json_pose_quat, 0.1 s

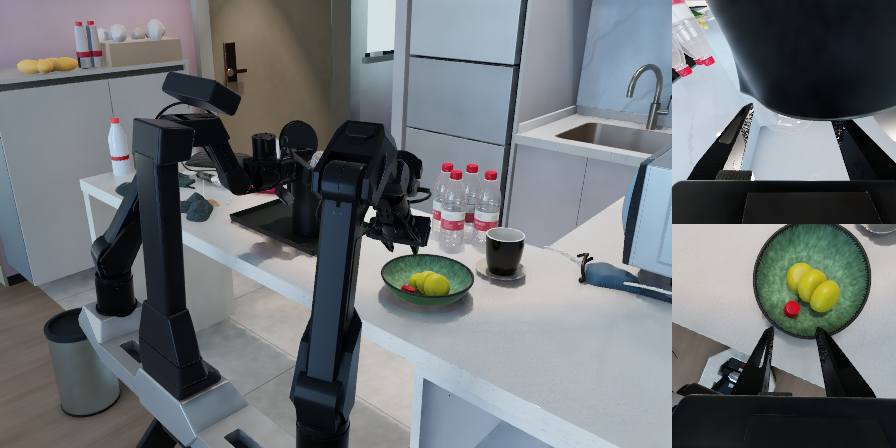R 378 -176 144, 57 24 -79, 39 -92 0, 43. L 536 229 216, 100 -6 1, 6 96 29, 81. Camera -481 -826 644, 66 65 -38, 70 -72 0
{"right": {"position": [0.378, -0.176, 0.144], "rotation": [0.064, -0.927, -0.186, -0.319], "gripper": 0.043}, "left": {"position": [0.536, 0.229, 0.216], "rotation": [0.707, 0.124, 0.691, 0.080], "gripper": 0.081}}

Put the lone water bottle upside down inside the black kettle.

{"right": {"gripper": 0.044}, "left": {"position": [0.533, 0.231, 0.216], "rotation": [0.702, 0.121, 0.697, 0.085], "gripper": 0.082}}
